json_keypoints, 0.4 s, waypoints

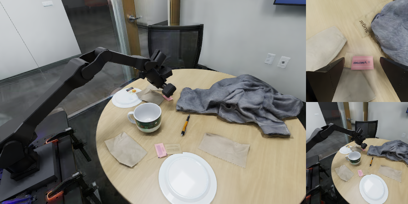R 618 144 49, 56 1 -83, 1 -100 -1, 70. Camera 239 -421 531, 35 69 -63, 86 -51 -8
{"arm": {"points": [551.4, 141.9, 148.7, 617.9, 188.9, 49.6, 619.1, 98.5, 48.7]}}

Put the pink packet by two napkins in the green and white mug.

{"arm": {"points": [551.3, 139.8, 110.0, 617.5, 187.0, 10.7, 617.8, 95.8, 9.4]}}
